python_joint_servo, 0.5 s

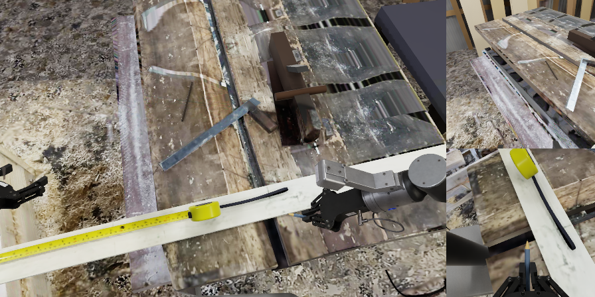R joints 18 63 -27 -118 24 42 65, 314 -122 75, 0 64 -77, 98 -15 -12, 6. L joints 26 41 -57 -120 -17 56 -66, 368 428 206, 77 -29 -57, -37 -93 -2, 70. Camera 111 67 758, 48 -2 -88, -3 -100 0
right.servo_j([0.314, 1.092, -0.468, -2.053, 0.415, 0.725, 1.135])
right.gripper.move(0.006)
left.servo_j([0.448, 0.716, -0.995, -2.095, -0.296, 0.972, -1.160])
left.gripper.move(0.070)

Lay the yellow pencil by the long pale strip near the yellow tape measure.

right.servo_j([0.779, 0.854, -0.947, -2.141, 0.373, 0.948, 1.065])
right.gripper.move(0.000)
